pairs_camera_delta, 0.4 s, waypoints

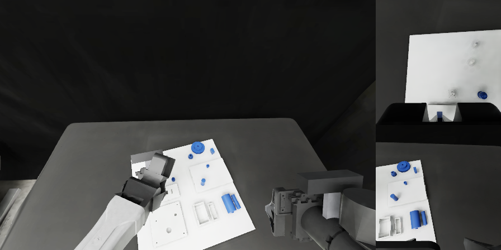R 235 208 386, -5 -13 99, 100 -6 4, 74. L -122 233 560, -25 13 96, 95 -15 26, 6. Camera 642, 1 -63 -77

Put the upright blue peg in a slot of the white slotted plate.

R: rotation rx=-0.1 ry=+0.0 rz=+0.0 | L: position x=+2 y=+13 z=+5 rotation rx=-1.0 ry=-0.8 rz=+0.5 grip=-6
